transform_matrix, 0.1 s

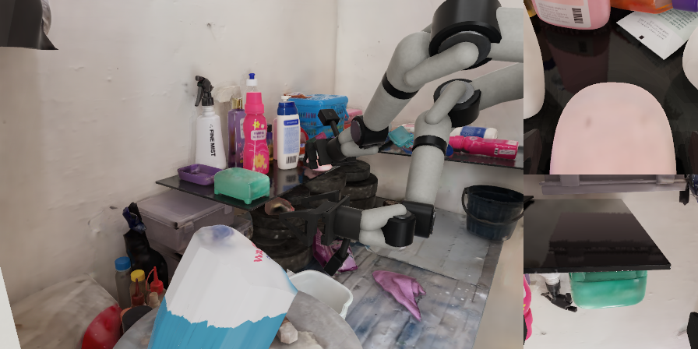R 422 267 283, 100 9 0, -9 100 0, 89. L 527 -9 305, 74 -43 -51, -50 -86 -1, 81. Camera 62 841 574, 58 -75 -31, -79 -61 0
right matrix: 0.001 -0.088 0.996 0.422 0.004 0.996 0.088 0.267 -1.000 0.004 0.002 0.283; gripper: 0.089
left matrix: 0.441 -0.502 0.744 0.527 -0.262 -0.865 -0.428 -0.009 0.858 -0.006 -0.513 0.305; gripper: 0.081

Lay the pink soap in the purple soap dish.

right matrix: 0.000 -0.091 0.996 0.423 0.004 0.996 0.091 0.267 -1.000 0.004 0.000 0.283; gripper: 0.090
left matrix: 0.437 -0.501 0.747 0.531 -0.256 -0.866 -0.430 -0.010 0.862 -0.003 -0.506 0.307
